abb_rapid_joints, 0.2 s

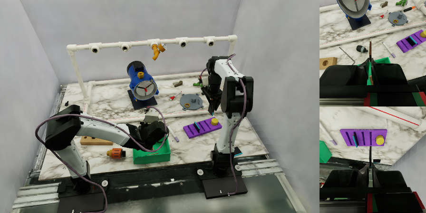R joints -6 99 87 -79 0 -19, 271 -342 166, -1 0 -100, 24 -97 0, 6. L joints -81 89 49 -7 -58 -41, 193 -16 132, 90 -21 -38, -23 -97 -2, 6. Camera -425 22 886, 71 -9 -70, -12 -99 0
T_ROB_R: MoveAbsJ [-5.9,98.5,87.4,-79.1,0.4,-19.3], vmax, fine, tool0;
T_ROB_R: g_MoveTo 5.8;
T_ROB_L: MoveAbsJ [-80.6,89.3,49.2,-7.3,-58.5,-41.4], vmax, fine, tool0;
T_ROB_L: g_MoveTo 5.7;

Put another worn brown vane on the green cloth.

T_ROB_R: g_MoveTo 0.0;
T_ROB_L: MoveAbsJ [-84.8,84.5,49.4,-18.0,-56.9,-47.6], vmax, fine, tool0;
T_ROB_L: g_MoveTo 0.0;
